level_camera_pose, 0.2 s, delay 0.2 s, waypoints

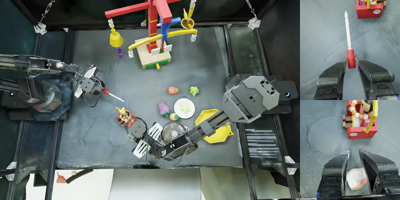R -62 786 93, -55 71 44, 63 1 78, 17. L -216 765 279, 61 77 -17, -50 22 -83, 13. Camera 828, 0 96 29, 100 0 0
R484696273445571544563501578017 L446691320561577483450522417013

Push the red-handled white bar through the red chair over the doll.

R484696273445571544563500578017 L441694315552580471438513423000
